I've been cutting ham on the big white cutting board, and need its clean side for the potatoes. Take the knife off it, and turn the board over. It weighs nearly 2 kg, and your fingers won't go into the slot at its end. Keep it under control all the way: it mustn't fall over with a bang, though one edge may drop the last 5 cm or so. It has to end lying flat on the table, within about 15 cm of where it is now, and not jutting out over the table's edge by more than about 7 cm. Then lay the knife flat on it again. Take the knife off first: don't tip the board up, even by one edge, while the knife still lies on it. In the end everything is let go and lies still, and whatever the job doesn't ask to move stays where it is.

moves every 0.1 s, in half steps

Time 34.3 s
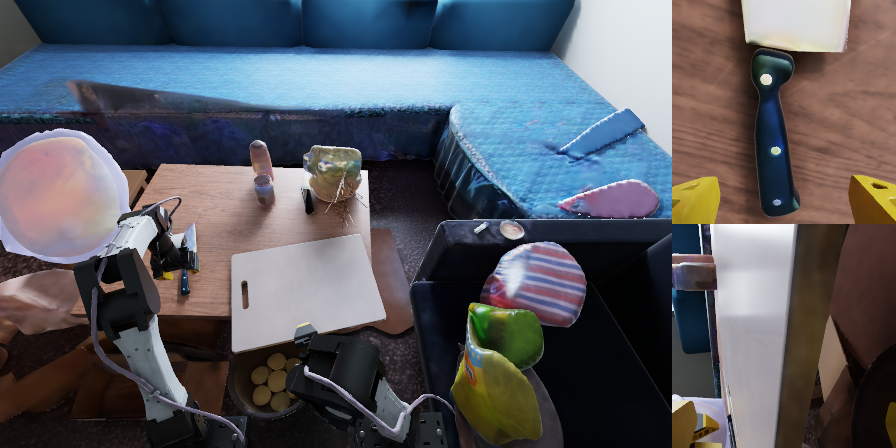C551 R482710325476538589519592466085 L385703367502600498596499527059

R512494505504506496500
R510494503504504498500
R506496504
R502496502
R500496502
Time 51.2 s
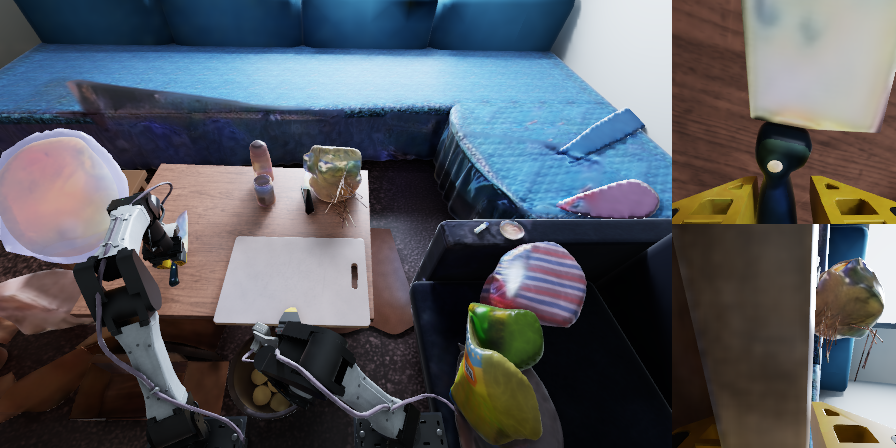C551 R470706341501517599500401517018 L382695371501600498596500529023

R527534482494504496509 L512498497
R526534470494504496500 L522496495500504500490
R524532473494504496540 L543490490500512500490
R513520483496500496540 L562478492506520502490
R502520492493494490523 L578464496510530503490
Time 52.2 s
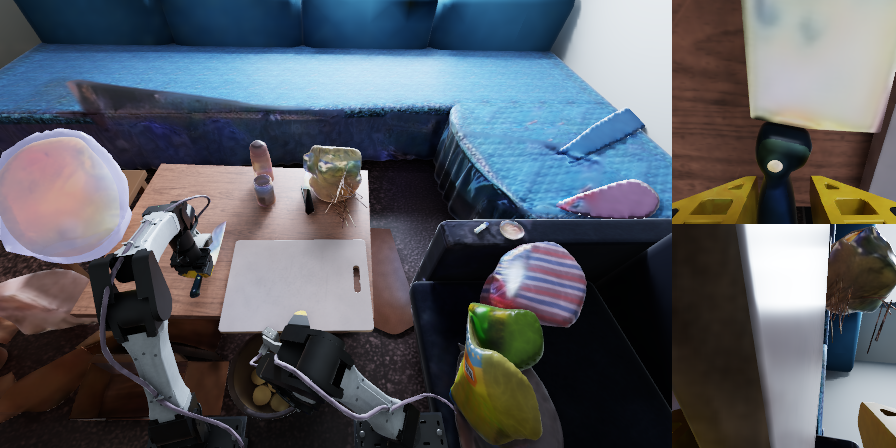C551 R477710337508518598502402518061 L403698363502600491600498501023

R478494461494488494506 L562466498512538501490
R481484445494490496506 L566466498514542501490
R477472453498492506500 L550466497512534501490
R480450457495494516500 L560466499512538501490
R489442455487496511500 L568470498512542501490
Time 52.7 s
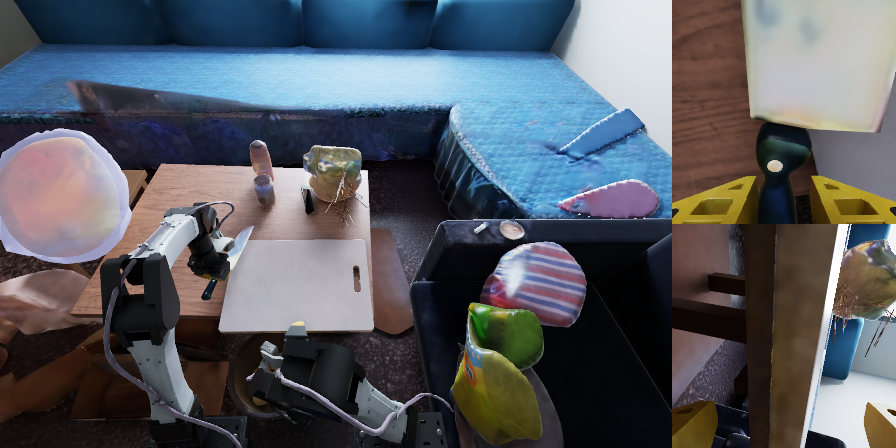C551 R478709328508525597489404525066 L416697360500600491598498479023

R482442463489496521500 L554470499512534499490
R475430477486496533500 L560470499514538499490
R485426487475496523500 L564470498514540499490
R483434491475492519500 L554470497512534499490
R480432499473490524500 L560474499512534499490
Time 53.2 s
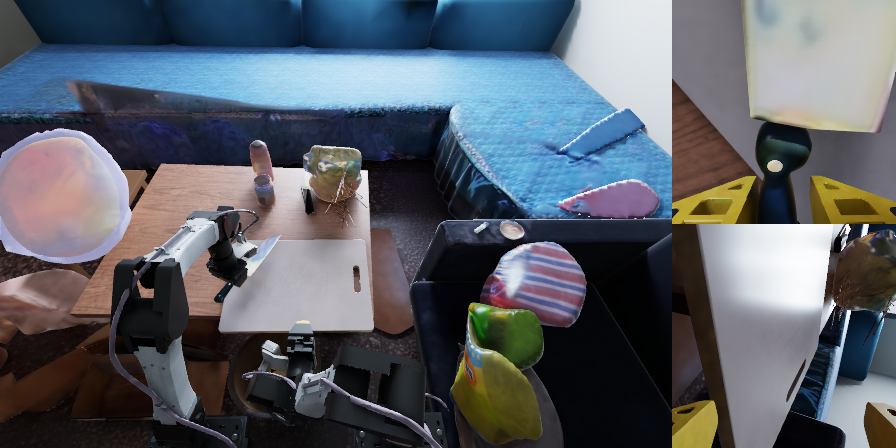C551 R481695323507535594496406535066 L428697358499600492590497456023

R492436504469486514500 L560478499512534497490
R498440506470484508500 L556478499512532497490
R496436508470478506500 L560492497512530497490
R500438508468474500500 L564508496512526497490
R492452504474476499500 L548502497510518497490
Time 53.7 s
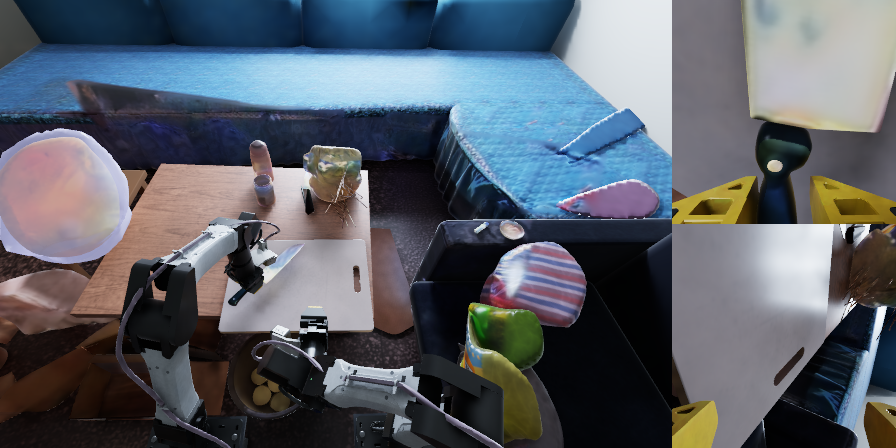C551 R488683326504549587500413549066 L440701355498600493580497441023

R478462501480476501500 L538512498510510497490
R478474497482476497500 L532526504510506497490
R480478497488480499500 L524528503508502498490
R476476497492482502500 L522524501
R474482497494484500500 L512518501
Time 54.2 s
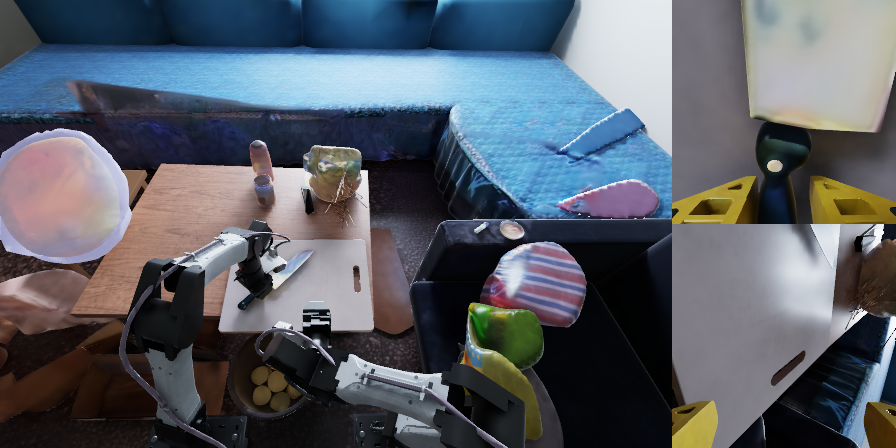C551 R489681326500555583498417555066 L445706355499600497578499437023

R476482497496484500500 L508514502
R476482497496486500500 L506508502
R476482497496486500500 L506502504
R480486499498488500500 L508500506
R488492499498492500500 L508500506
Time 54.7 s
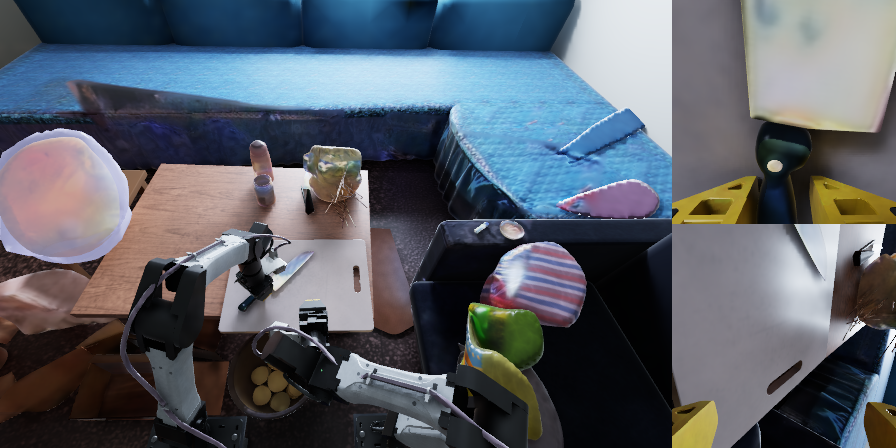C551 R486679326496556582495417556066 L445707354499600496578499437023

R494498498 L508500506502500500524
R496498500 L506500504502500500524
L504500504502500500519
L500500504
hold
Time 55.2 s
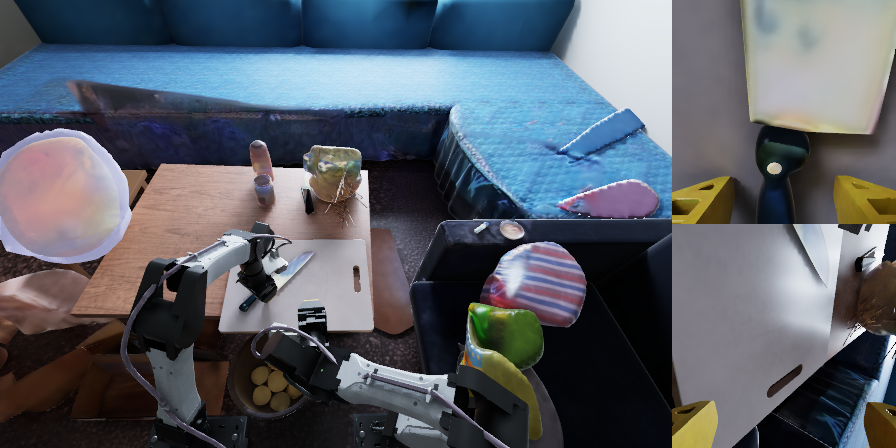C551 R486679326494557582494418557066 L446707355499600497578499437045

hold
L500488502
L500476502
L496448500
L496418502
L499422512508500498500
L491408515514500495500
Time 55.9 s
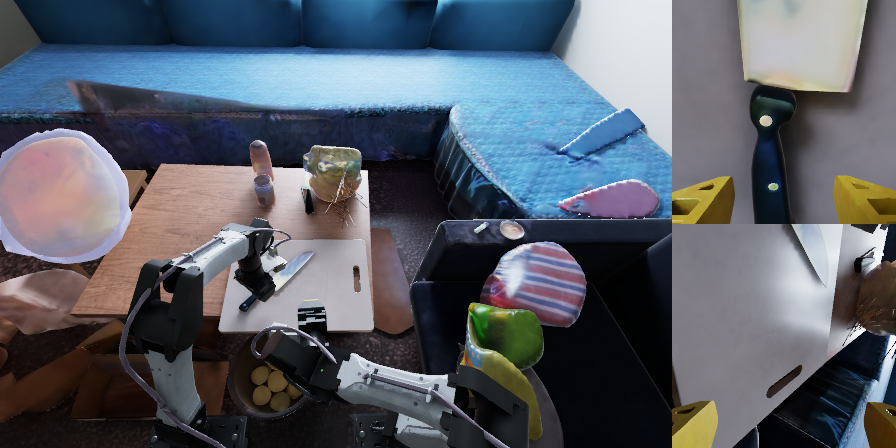C551 R486679326494557582494418557066 L445701353498600493578497438045

L482400505512500497500
L480396499510502497500
L482416509514502497500
L480428507512502497500
L476438499508502498500
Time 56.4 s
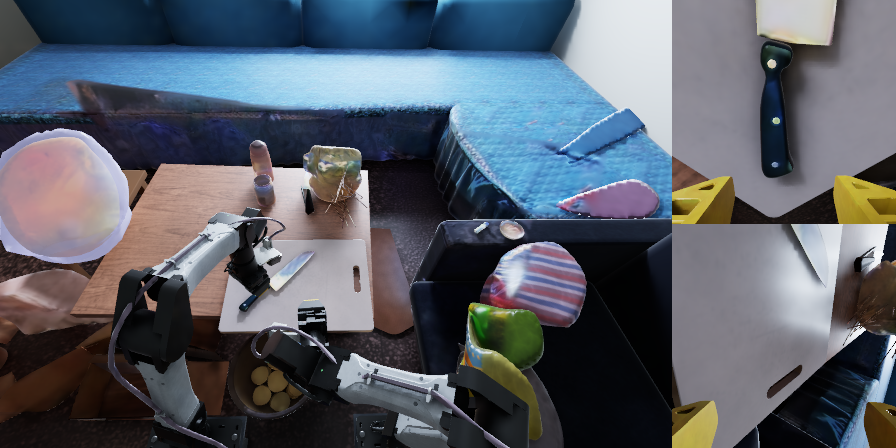C551 R486679326494557582494418557066 L443690351498600494578497438045

L476436499510502497500
L478438503512502497500
L482442503512504497500
L484448503510504497500
L484452501508502498500
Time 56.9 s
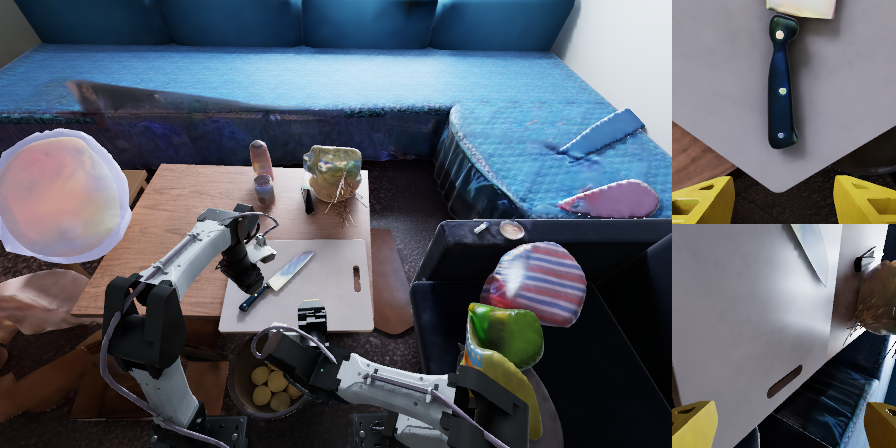C551 R486679326494557582495418557066 L440685349498600494578497438045

L484452503510502497500
L484452503510502497500
L484450503510502497500
L488456503510502497500
L490462505510502497500
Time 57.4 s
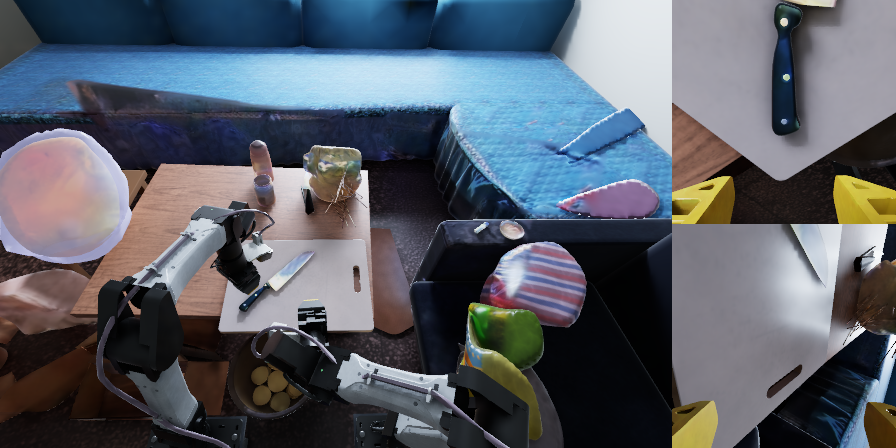C551 R486679326494557582495418557066 L439682349499600494578498438045

L492466504510502497500
L492466504508502498500
L492466504508502498500
L492468504508502498500
L494474506508502498500
L498484502
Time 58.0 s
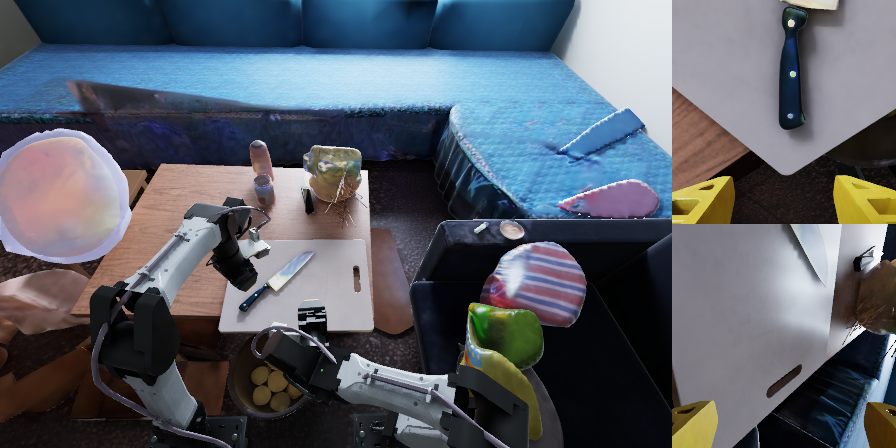C551 R486679326494557582495418557066 L438678349499600498578499437045

L500494500
hold
hold
hold
hold
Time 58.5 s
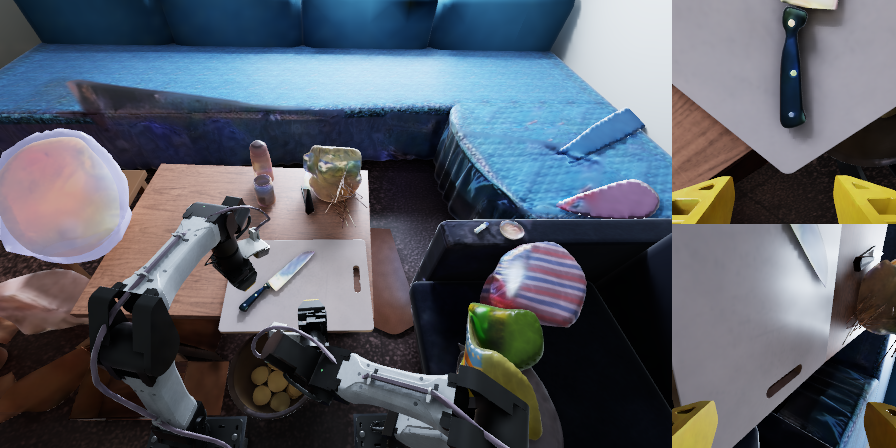C551 R486679326494557582495418557066 L438678349499600498577499437045

hold
hold
hold
hold
hold
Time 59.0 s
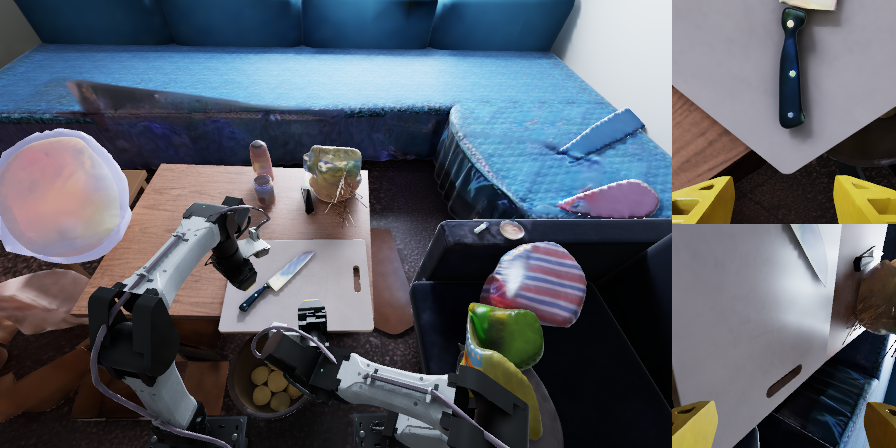C551 R486679326494557582495418557066 L438678349500600498577499437045

hold
hold
hold
hold
hold
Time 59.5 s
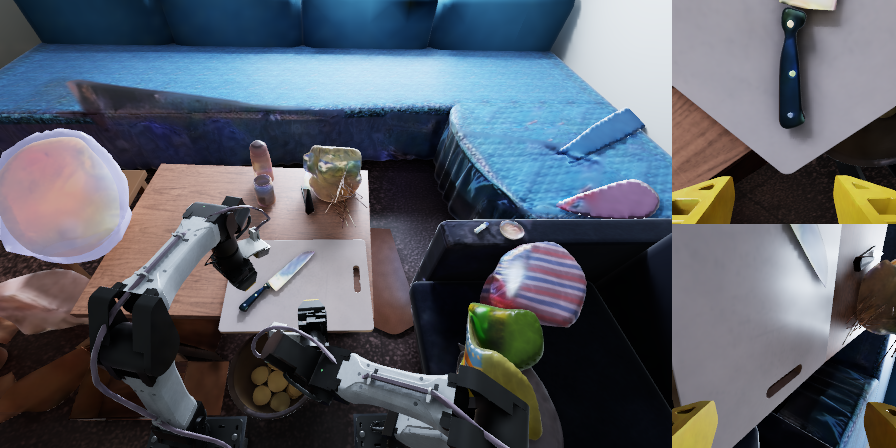C551 R486679326494557582495418557066 L438678349500600498577499437045

done
